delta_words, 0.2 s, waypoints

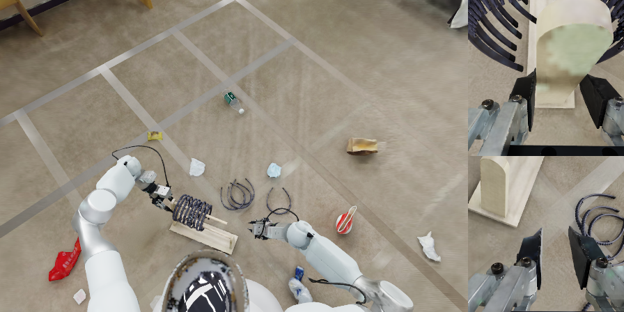R 99 1341 326, -59 75 29, 6 -32 95, 23. L -248 1347 407, 55 76 -35, -37 -16 -92, 38. Camera 1510, 2 89 45, 100 -2 0

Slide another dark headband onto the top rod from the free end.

R right 23 down 5 away 13 tipaway 1 ccw 3 tipright 5 L right 0 tipaway 0 close 38
